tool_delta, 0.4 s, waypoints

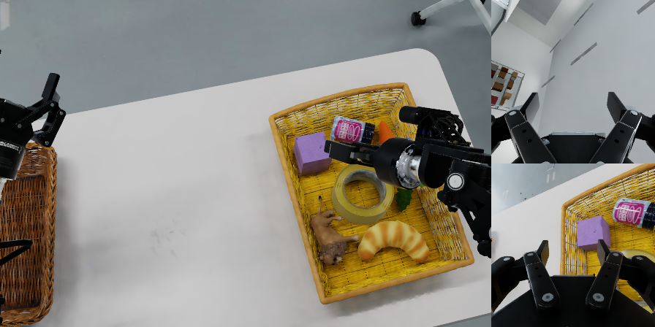R 168 938 481, -52 66 53, 84 51 18, 63. L -302 701 494, 31 -34 89, -63 -77 -8, 87. Camera 1107, 0 90 43, 100 0 0

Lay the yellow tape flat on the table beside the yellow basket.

R435541513467496453499
